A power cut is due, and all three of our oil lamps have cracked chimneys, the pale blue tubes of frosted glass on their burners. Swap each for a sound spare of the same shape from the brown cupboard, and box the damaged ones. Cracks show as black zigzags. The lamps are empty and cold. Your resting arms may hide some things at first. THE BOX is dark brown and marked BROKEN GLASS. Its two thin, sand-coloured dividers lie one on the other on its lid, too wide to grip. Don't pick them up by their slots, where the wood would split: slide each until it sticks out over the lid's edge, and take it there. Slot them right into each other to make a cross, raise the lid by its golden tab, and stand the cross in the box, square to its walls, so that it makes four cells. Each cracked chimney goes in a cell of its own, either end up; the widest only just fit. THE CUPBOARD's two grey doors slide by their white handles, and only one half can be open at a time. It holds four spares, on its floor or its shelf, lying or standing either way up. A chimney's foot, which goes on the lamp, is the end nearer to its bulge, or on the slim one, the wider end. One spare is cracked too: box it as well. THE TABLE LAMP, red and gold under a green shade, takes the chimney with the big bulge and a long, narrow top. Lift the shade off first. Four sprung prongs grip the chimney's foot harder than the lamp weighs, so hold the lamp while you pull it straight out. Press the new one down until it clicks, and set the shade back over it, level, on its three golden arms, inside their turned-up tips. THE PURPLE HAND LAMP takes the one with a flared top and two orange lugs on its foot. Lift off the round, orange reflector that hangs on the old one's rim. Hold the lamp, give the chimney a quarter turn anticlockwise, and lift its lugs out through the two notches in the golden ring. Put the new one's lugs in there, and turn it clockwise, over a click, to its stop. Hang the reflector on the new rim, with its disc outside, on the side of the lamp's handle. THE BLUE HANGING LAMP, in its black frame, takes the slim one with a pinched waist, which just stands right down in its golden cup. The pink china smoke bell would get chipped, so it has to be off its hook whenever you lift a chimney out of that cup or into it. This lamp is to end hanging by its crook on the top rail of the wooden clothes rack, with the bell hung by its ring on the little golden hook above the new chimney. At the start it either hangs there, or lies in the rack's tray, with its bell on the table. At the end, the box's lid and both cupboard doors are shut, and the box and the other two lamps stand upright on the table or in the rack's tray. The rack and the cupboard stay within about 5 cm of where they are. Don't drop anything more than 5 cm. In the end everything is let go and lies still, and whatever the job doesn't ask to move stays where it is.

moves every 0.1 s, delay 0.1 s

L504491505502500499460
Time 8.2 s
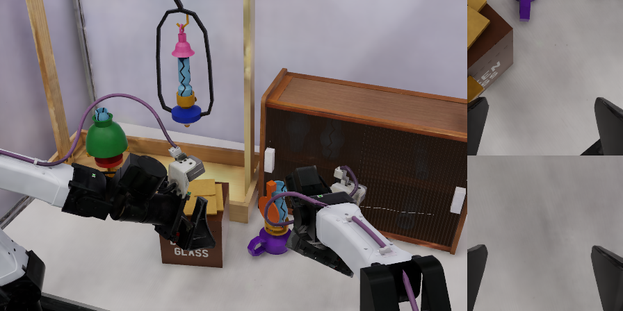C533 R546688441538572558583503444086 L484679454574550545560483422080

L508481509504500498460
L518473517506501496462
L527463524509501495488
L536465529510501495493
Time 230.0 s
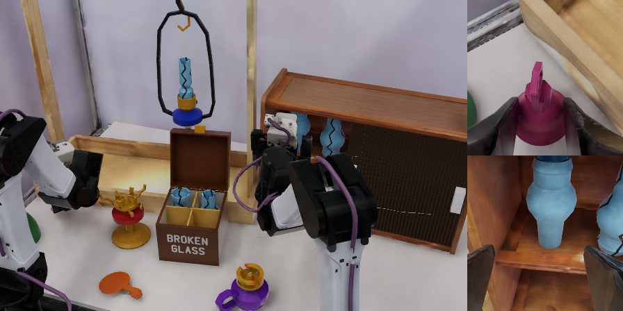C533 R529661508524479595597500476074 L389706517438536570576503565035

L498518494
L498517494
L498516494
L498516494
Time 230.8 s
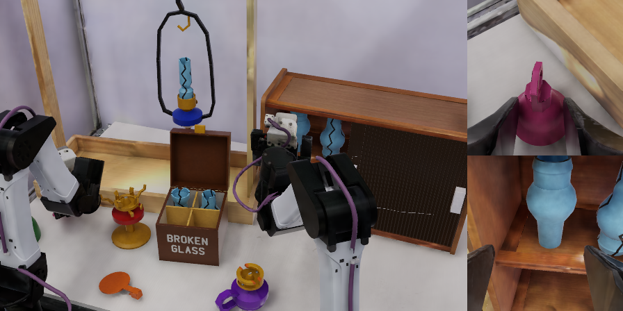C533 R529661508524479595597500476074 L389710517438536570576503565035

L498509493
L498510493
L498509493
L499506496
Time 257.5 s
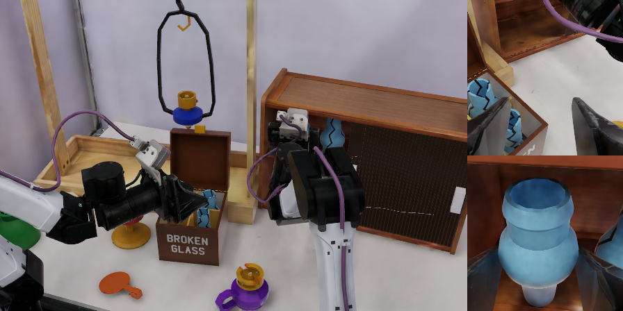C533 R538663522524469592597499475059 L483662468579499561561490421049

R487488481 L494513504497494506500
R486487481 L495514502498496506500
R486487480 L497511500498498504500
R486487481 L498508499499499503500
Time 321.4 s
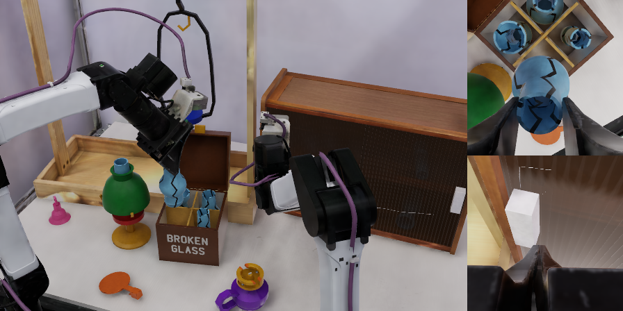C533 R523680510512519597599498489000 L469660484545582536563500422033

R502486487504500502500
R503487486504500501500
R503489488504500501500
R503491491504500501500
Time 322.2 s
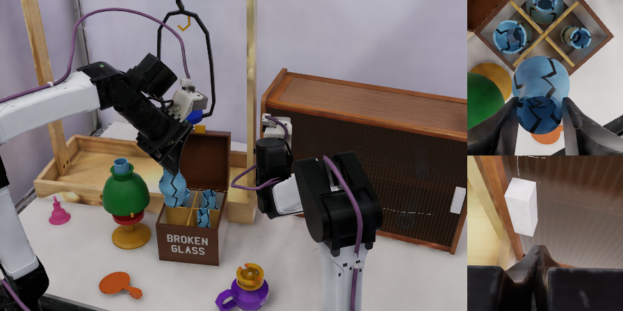C533 R523679507511518598599499489000 L469660484545582536563500422033

R502490496503500501500
R501491499503500501500
R501496500
hold
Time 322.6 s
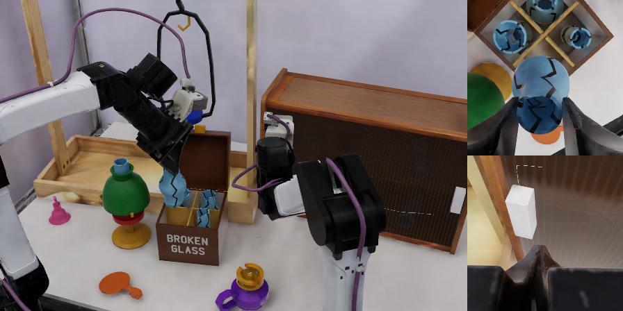C533 R524675506511514598599501489000 L469660484545582536563500422033

R501504500
R501504500
R501503500
R501503500
R501503500
R501503500
R501503500
R501503500
R501503500
R500503500
R500503500
R500503500
R500503500
R500503500
R500503500
R500503500
R500502500 L501503500
R500502500 L501505499
R500502500 L501508499
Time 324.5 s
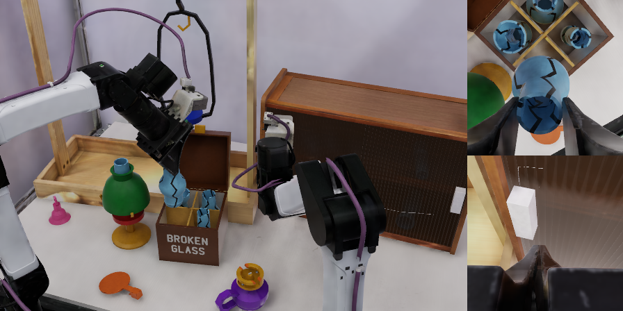C533 R523676506510515598599500489000 L469661483545582535562500422033

L501511499
L502511500
L503510502499500499490
L504509502
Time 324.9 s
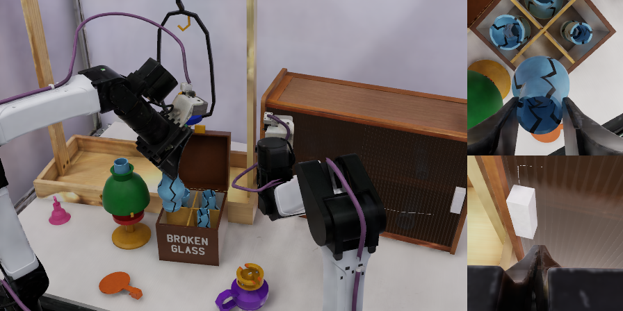C533 R523676506510515598599500489000 L468663483543583534562500422033

L504508502
L503511502
L503511502
L503510503
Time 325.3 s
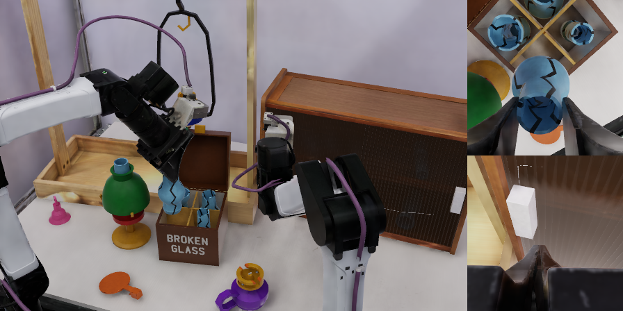C533 R523676506510515598599500489000 L468666483543584534562500422033

L504510503
L504509503
L503509503
L503509502
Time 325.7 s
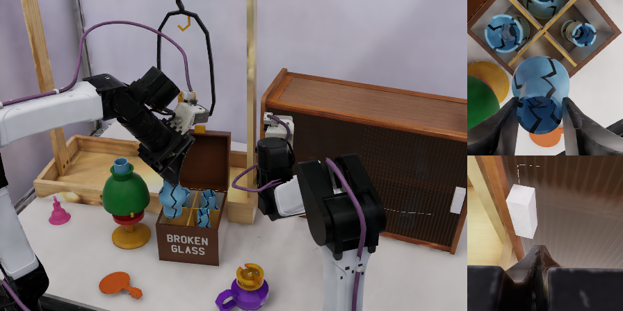C533 R523676506510515598599500489000 L468668483543584534562500422033

L503509502
L503508502
L503509502
L503510503
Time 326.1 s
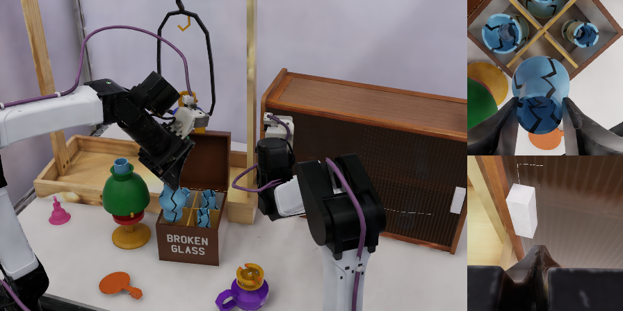C533 R523676506510515598599500489000 L468670483543584534562500422033

L503509503
L503509502
L503509503
L503508502
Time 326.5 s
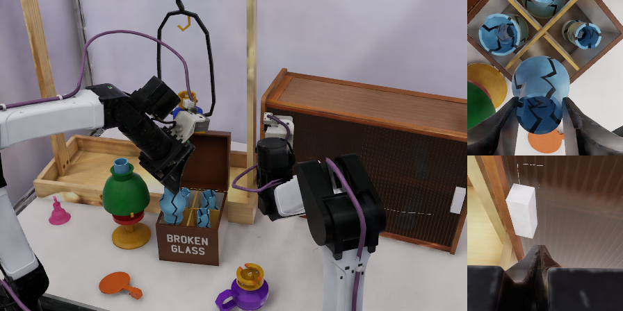C533 R523676506510515598599500489000 L468673483543584534562500422033

L503509502
L503509502
L502508502
L502509502
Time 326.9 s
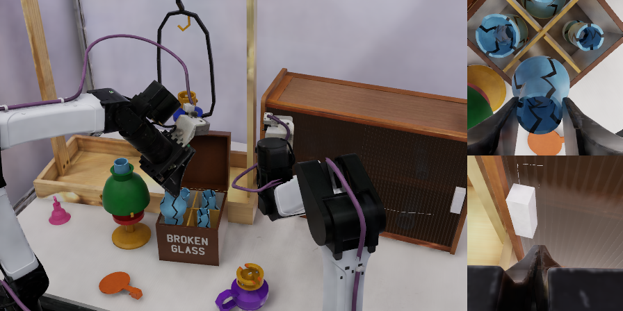C533 R523676506510515598599500489000 L468675483543584534562500422033

L503509502
L503508503
L502509502
L503510503
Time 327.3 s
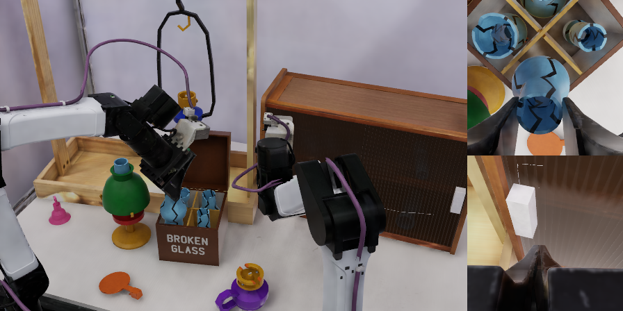C533 R523676506510515598599500489000 L468677483543584534562500422033

L502509502
L502510502
L502510503
L502509503
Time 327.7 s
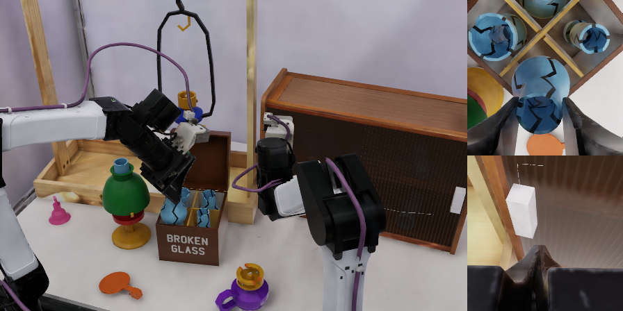C533 R523676506510515598599500489000 L468680483543584534562500422033

L502509502
L502510502
L502510501
L501511502
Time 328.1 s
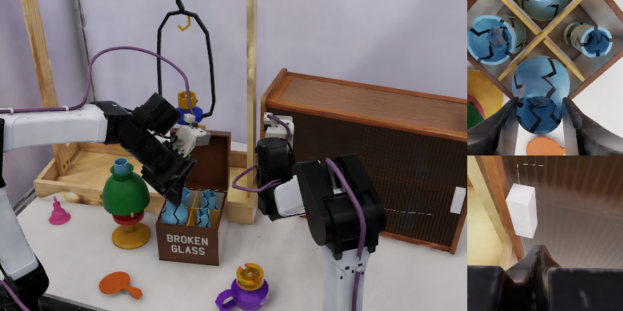C533 R523676506510515598599500489000 L469681483544583534562500422033

L501512501
L501511501
L501511501
L501512501
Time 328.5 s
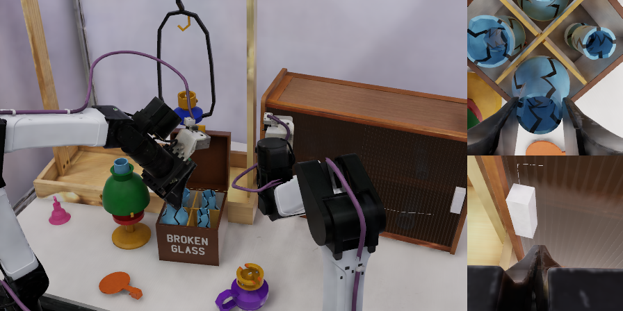C533 R523676506510515598599500489000 L469683483544583535562500422033

L501511501
L501512502
L501513502
L501512501
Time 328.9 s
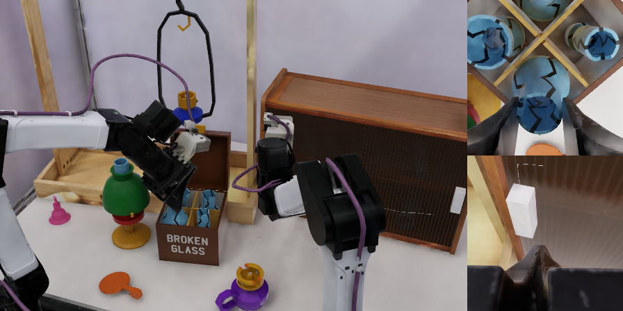C533 R523676506510515598599500489000 L469685483544583535562500422033

L501513501
L501514501
L501513502
L501514502
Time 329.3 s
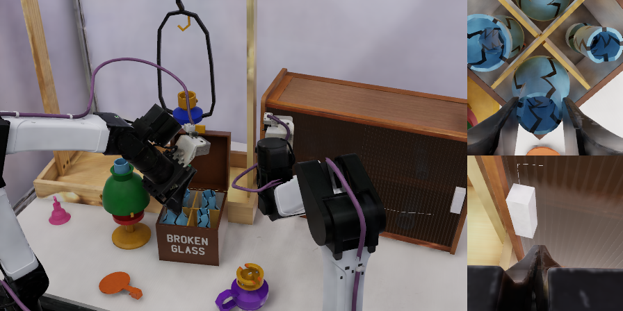C533 R523676506510515598599500489000 L469687483544583535562500422033

L501515501
L501515501
L501515501
L501515502
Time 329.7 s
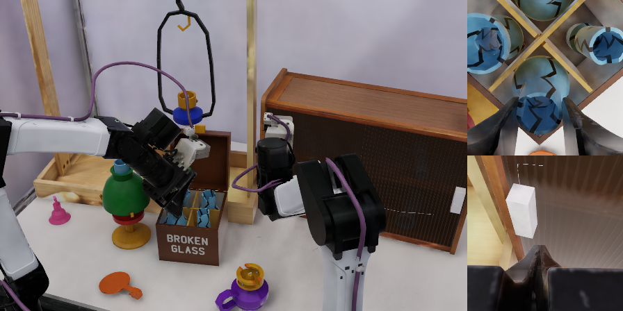C533 R523676506510515598599500489000 L469689483544582535562500422033

L501514501
L501512501
L501511501
L501510501
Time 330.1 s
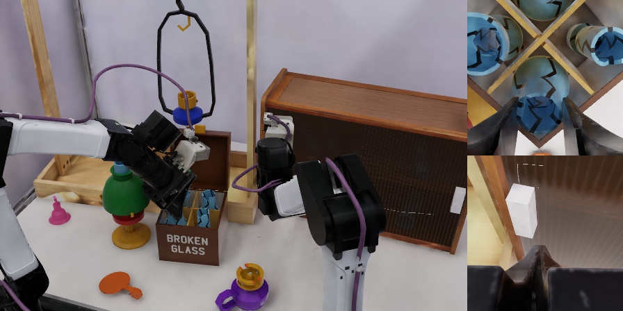C533 R523676506510515598599500489000 L469690483545582535562500422033

L501510501
L501510501
L501507500
L500504500
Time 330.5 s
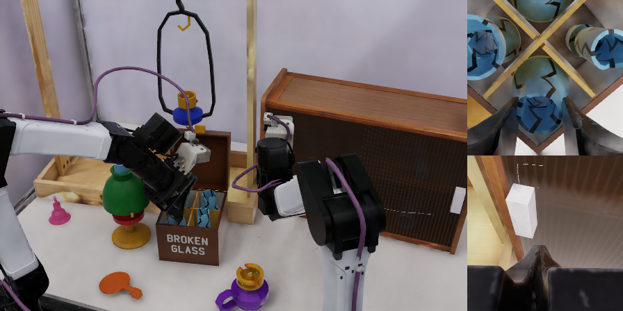C533 R523676506510515598599500489000 L469692483545583534562499421033

hold
hold
hold
R513499495499501500540 L499500500500500500514
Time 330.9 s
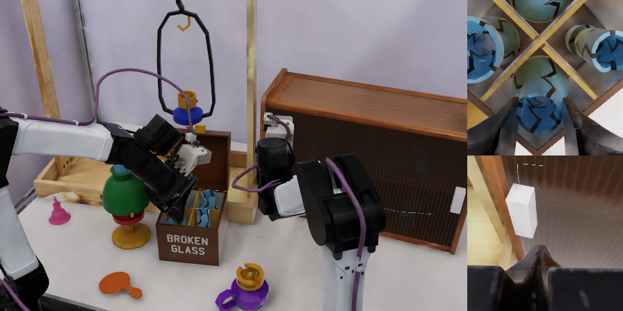C533 R523676506510515598599500489004 L469692483545583534562499421033

R525499489498501500540 L499500500500500500513
R535499482497501500535 L500500500500500500512
R542496476497501500505
R531490479
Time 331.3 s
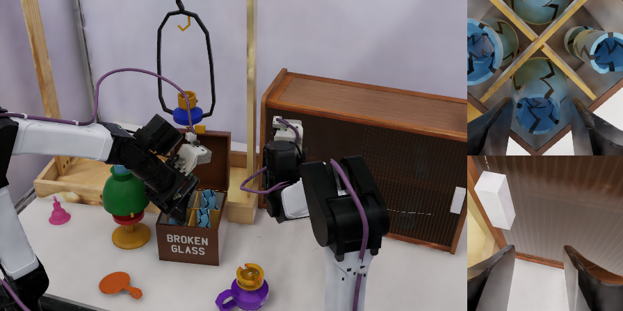C533 R533679503515519597599500485042 L470692483546582534562498421045

R526490479500498501500 L497494499
R526495477498497501500 L497488498
R530500474497498500500 L496483498
R535499473497499500500 L496477498
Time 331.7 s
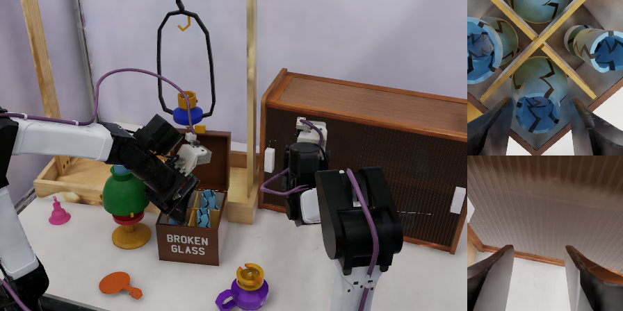C533 R545677496517520596598502482042 L469692482544583533562498421045

R533497473498498500500 L497470500501498500500
R533499472497498500500 L498467501502498499500
R521500478497497499500 L497473501
R520501478498497499500 L498477503502496500500
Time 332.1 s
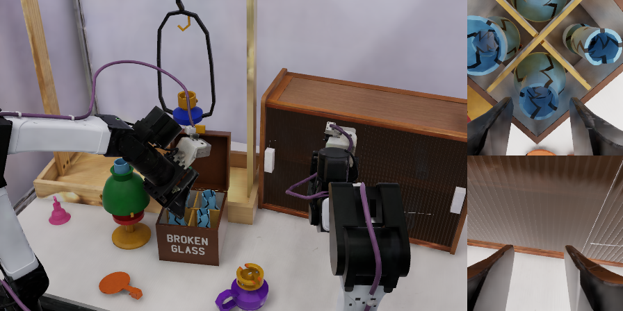C533 R557676490521521595598503478042 L469686483545582534562498421045

R522501478498497499500 L499479505502494500500
R530503473497498499500 L501476509503492499500
R525500479 L501479508503492499500
R522497480499498498500 L502480510504491499500
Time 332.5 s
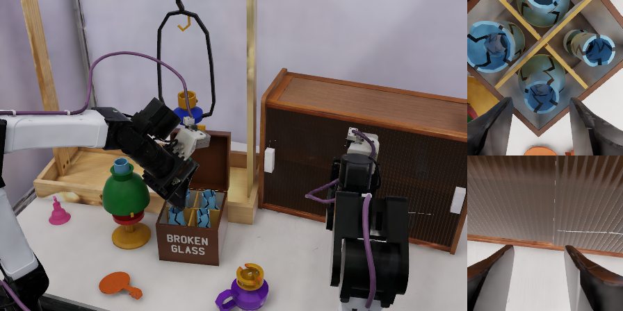C533 R567676483524522594597503474042 L470682485545581537565499424045

R521499480499498498500 L502479513504489499500
R529500476498499498500 L504475517505487499500
R523499480 L503479515504489499500
R522498483499498498500 L504480516504487499500
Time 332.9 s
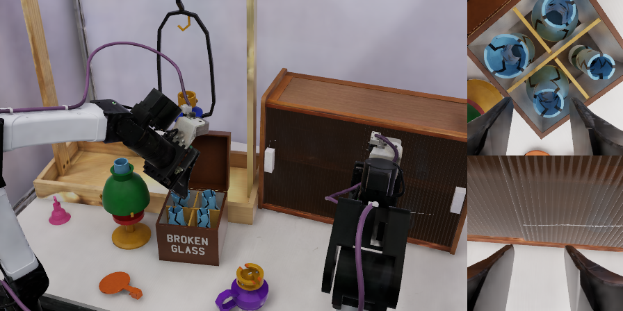C533 R578675478529522593595503470042 L471675489544578545572500431045

R522498484498498498500 L503480517504486500500
R530498481498499497500 L505475521505483499500
R524497484499499497500 L504478516505487499500
R523493487500498497500 L504478516505486499500
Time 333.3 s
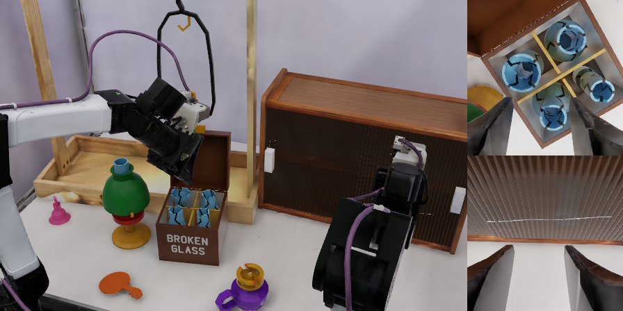C533 R588676472533524591594502466042 L473670495540575553580500440045

R524491491500497496500 L504477516505485499500
R533490490500498496500 L507472520506483498500
R527489493500498496500 L505477515505486499500
R528491498501497497500 L503478515505485499500
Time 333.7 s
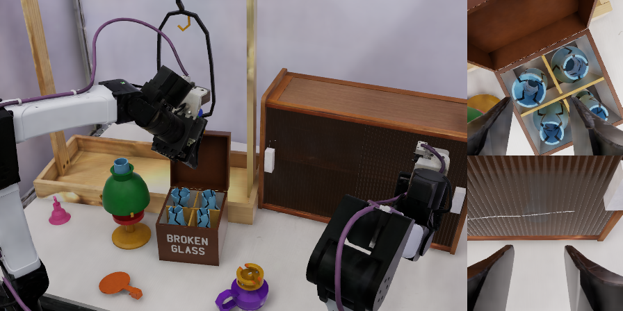C533 R598675468536524590593501462042 L475664500536571561586500449045

R528493499500496497500 L502477516505484499500
R536494499500496497500 L504473520506482499500
R540494498501497497500 L506469522507481498500
R532493501502495497500 L504471521507481499500
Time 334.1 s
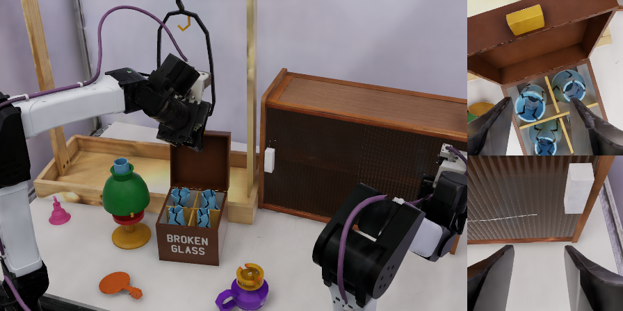C533 R610677466538526589592501460042 L478656506529566569593499462045

R524494503502494497500 L502475518506482499500
R517491505502493496500 L499481513505485500500
R510487505503494495500 L498484510504487501500
R505485506503494494500 L497486508504489501500
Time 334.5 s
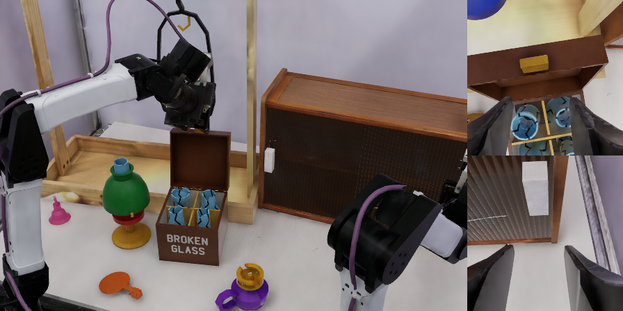C533 R616679465537527589592502461042 L479651511522563575596498473045

R501486505503495495500 L498487507504490501500
R501487505503496495500 L498489505503491501500
R502487504502496495500 L498489504503492502500
R502487504502497495500 L499489504503492502500
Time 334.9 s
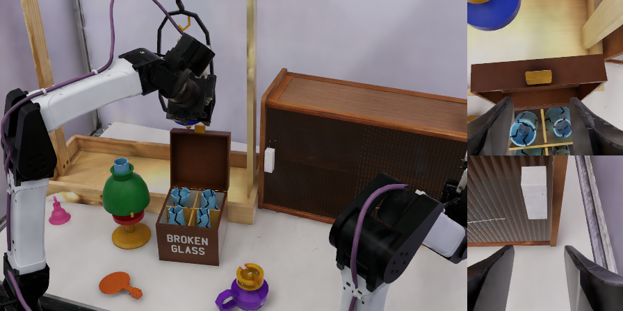C533 R616678466535525590593502463042 L480647514518561577598497479045

R502489504502497496500 L499490504503493502500
R501492502501498498500 L498492503503493502500
R500497501 L498494501502495502500
L497495499502496502500
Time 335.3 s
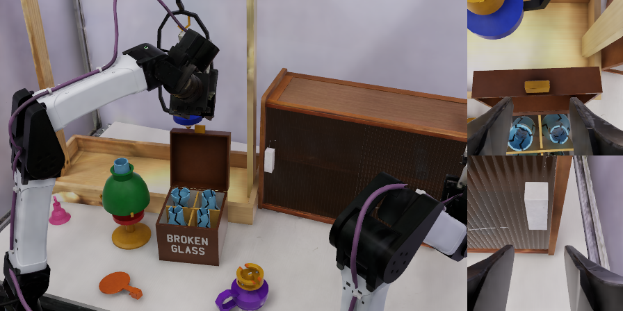C533 R616675467534522592594499466042 L480646515515559579599497483045

L497496498502497502500
R500502499 L498496498502497502500
R500502499 L498496498502497502500
R500502499 L498496498502497502500
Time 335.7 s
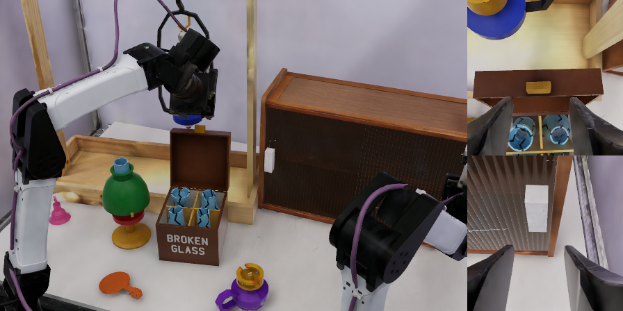C533 R616675467533522592594499466042 L480646515514559579599498484045

R500502499 L498496499501498502500
R500502499 L498498500
R499502499 L498500501
R499502500 L498501500
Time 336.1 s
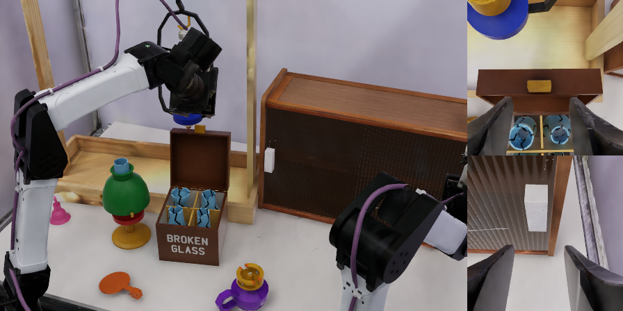C533 R616675467533523591594499466042 L480644515512558580599499486045

L500501500
hold
hold
hold
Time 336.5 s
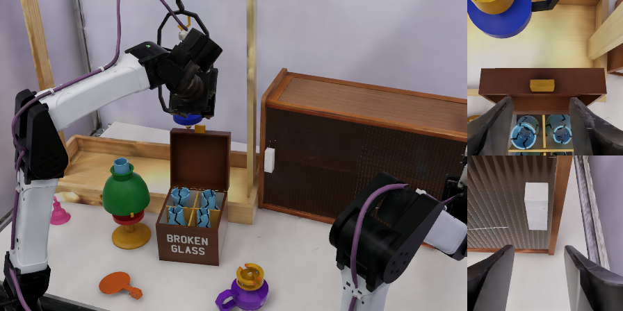C533 R616675467533523591594499466042 L480645515511559580599500486045

hold
L500504504
L500509507
L501515511
L503521513
L503524514500500499500
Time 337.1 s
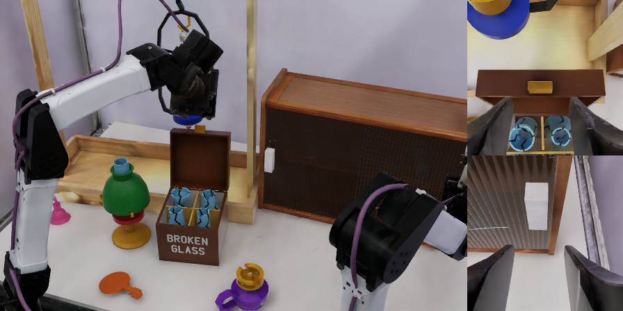C533 R616675467533523591594499466042 L480648516511559580599500487045

L503524515
L503524512
L504522509
L504515506500503499500
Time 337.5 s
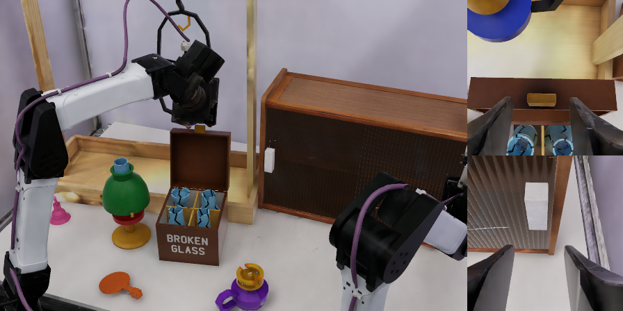C533 R616675467533523591594499466042 L480655518509559580599500488045

L503508505501503498500
L502502504501503498500
L500503504
L499501502
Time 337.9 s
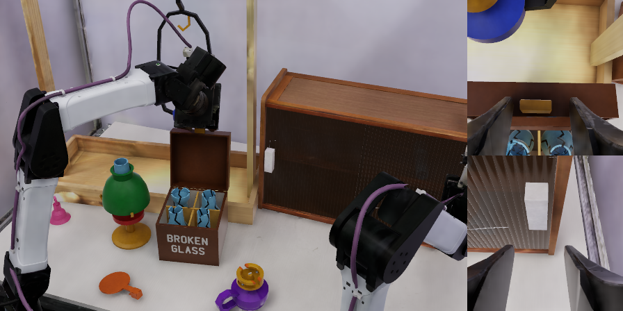C533 R616675467533523591594499466042 L481656519511559580599499488045

L498501502
L498501501500502500495
L498498500500501500495
L498497498500501500495
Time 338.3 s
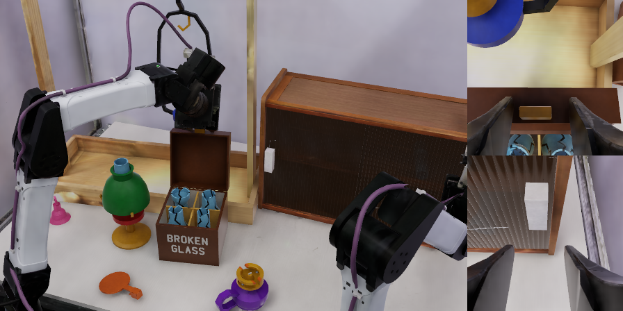C533 R616675467533523591594499466042 L481657520512558580599499486041

L499497497500501500495
L499497497500500500495
L499498498500500500495
L499498499500500500495
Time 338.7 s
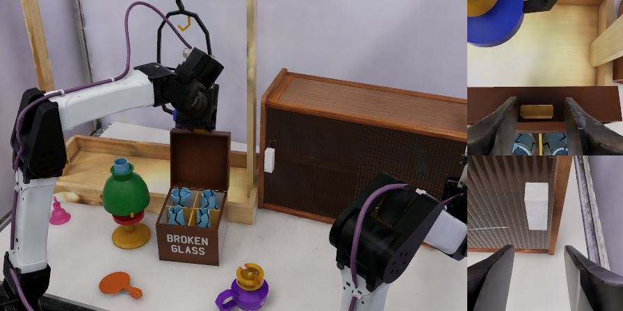C533 R616675467533523591594499466042 L481657520512558580599499486035

L499498499500500500495
L499498499500500500495
L499499499500499500495
L499499499500499500495
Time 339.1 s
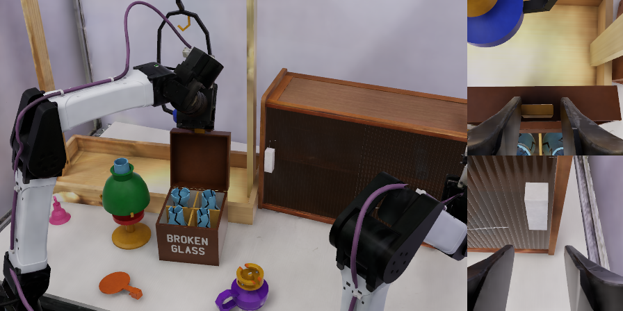C533 R616675467533523591594499466042 L481656520513558580599499485029

L500500500500499500495
L499499500500499500495
L500499501500499500495
L501499500500500499495
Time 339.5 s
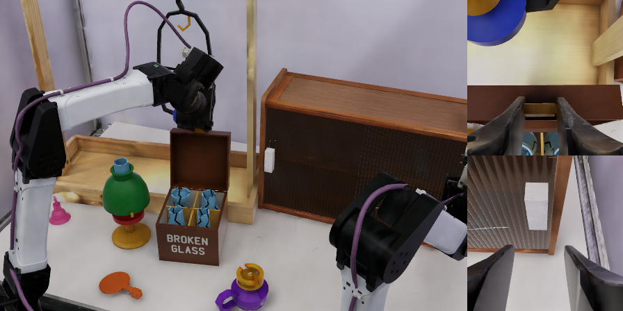C533 R616675467533523591594499466042 L481656520512559580599500486024

L501499500500500499495
L501499500500500499495
L500497492501500499508
L500495483503500499500
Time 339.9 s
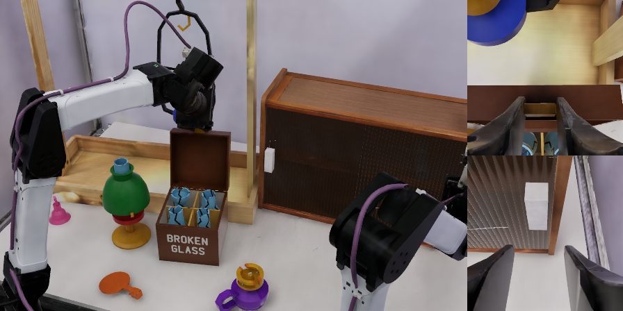C533 R616675467533523591594499466042 L481656520512559580599500486024

L497494473504500499500
L495494467505499499500
L495496466506498498500
L495499469507497498500
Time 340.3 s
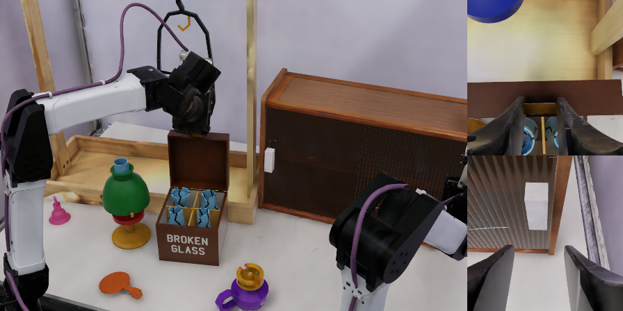C533 R616675467533523591594499466042 L479655510513557581599500484024

L495502470507497498500
L496503470507497498500
L496506472507497497500
L496508472508496497500
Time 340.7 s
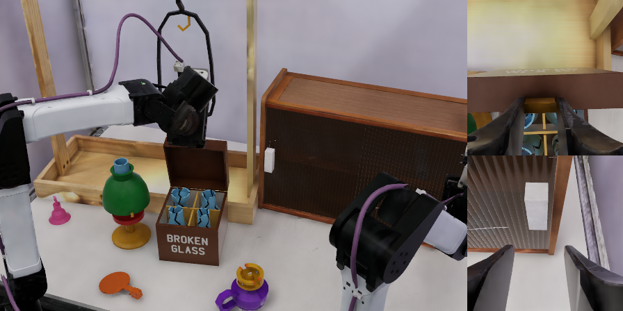C533 R616675467533523591594499466042 L478656499514553584599501483024

L496510473508496497500
L496512474508496497500
L496514476508496496500
L496516476508496496500
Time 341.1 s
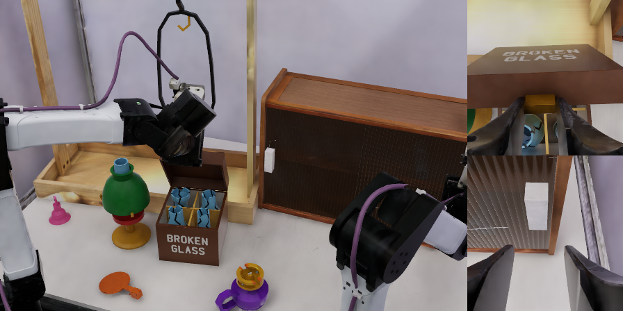C533 R616675467533523591594499466042 L476660488515548587598502482024

L496518477508496496500
L497519478508496496500
L497521480508496496500
L497523481508496496500
